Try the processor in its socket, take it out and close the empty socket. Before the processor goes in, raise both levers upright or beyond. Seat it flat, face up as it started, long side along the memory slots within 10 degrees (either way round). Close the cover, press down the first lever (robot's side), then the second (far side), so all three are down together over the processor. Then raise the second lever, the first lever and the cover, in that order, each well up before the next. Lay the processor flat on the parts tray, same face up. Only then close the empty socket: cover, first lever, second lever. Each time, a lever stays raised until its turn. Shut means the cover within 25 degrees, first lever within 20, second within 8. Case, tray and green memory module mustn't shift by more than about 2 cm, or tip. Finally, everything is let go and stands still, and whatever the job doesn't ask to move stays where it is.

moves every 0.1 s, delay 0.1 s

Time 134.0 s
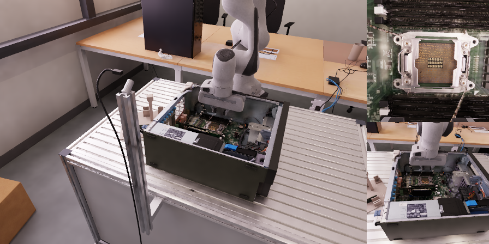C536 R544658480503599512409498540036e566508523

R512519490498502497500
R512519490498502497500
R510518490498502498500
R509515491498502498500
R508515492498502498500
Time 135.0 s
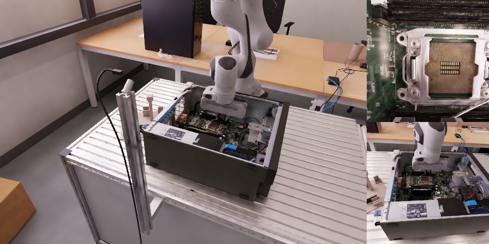C536 R547665478503599513409498541020e553513517

R506510494498501498500e482510492
R505509495498502497500
R504508496498502497500
R504507496498502497500
R505506496498501498500
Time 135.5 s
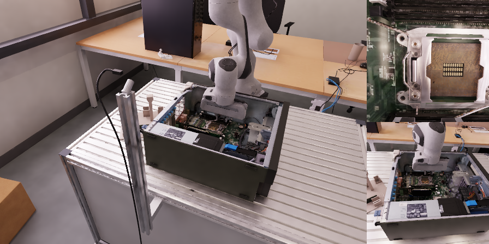C536 R547666478503599513409498541020e551514516

R505506496498501498500
R504504497
R502503498
hold
hold
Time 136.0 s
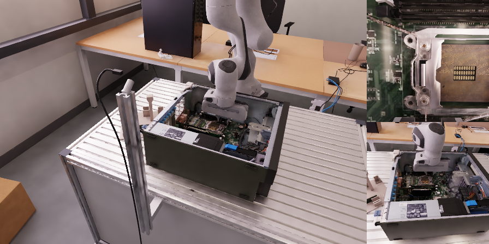C536 R549668477506599511409500542020e548516514

R498499501
R498499501
R499499501
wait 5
R501491493498500501500
R502484486496500503500
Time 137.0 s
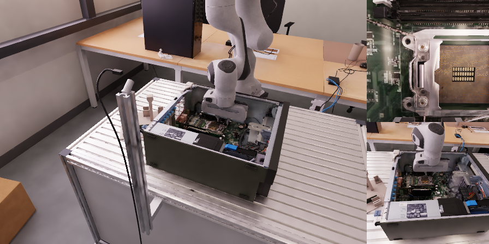C536 R549668477506599511409501542020e549516515

R506477478494500504517
R510473474494499504517
R514472473494499504510
R516473474494499504500
R508480477496499504500
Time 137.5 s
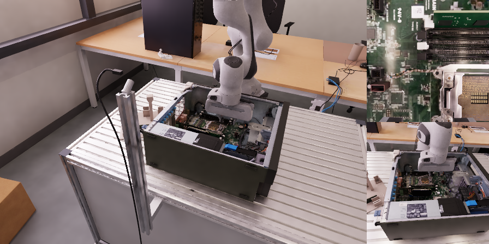C536 R552662466503600502409502543038e554513516

R499487479498500503500
R490493479
R487497475
R491500481
R496503489503501499500
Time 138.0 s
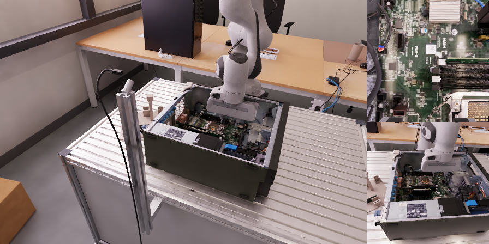C536 R552657458499600497409500542038e559511517

R492504500503500498500
R484503509504500498500
R475502514503500498500
R469501517503500499500
R468501518503500499500
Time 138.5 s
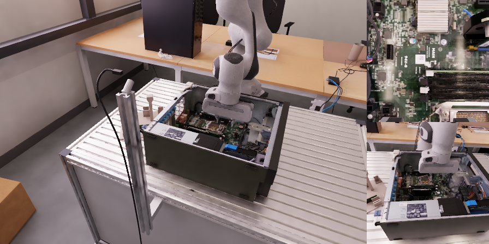C536 R545656457499600497409500542038e557512517

R469502518503500499500
R470505517503500499500
R469508516503500499500
R472514513503499499489
R476519510502499498489
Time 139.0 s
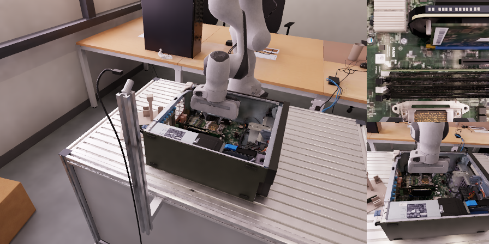C536 R533657462498600498410499543033e553512520

R481524507502499498500
R487525503501499497505
R494521498
R497519495
R498517494
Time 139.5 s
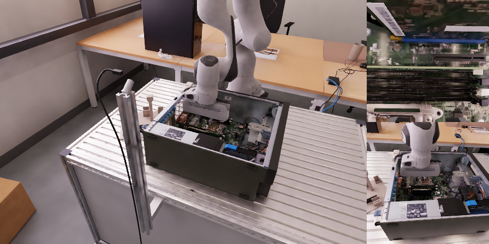C536 R526663467499600500409499542026e545516519

R498514494
R499513494
R499513495
R499512495
R499512495
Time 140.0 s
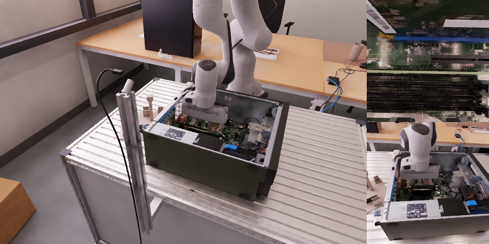C536 R525667467500600500409500541026e541519516

R500513495
R500511495
R501508494
R501506494
R500504494
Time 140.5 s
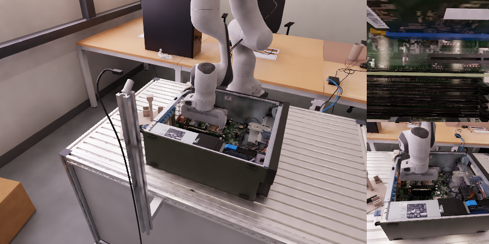C536 R525670467500600500409500541026e539521514

R500503495
R500503495
R501503496
R501502497
hold
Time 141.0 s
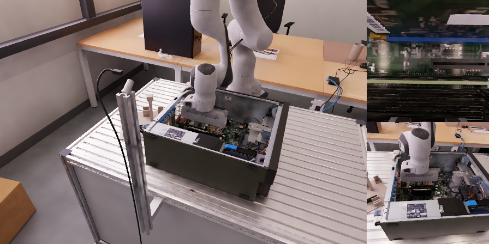C536 R525670466500600500409500542026e539521513

hold
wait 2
R500493501
R500487501
R505477502
R509468504
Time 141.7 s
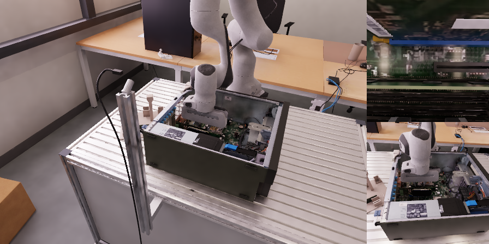C536 R525670464501600499409501542026e539521513

R514458510502499501510
R518451516503499502510
R517440522504499503520
R515432528505498504514
R512426535506497504520e670469523
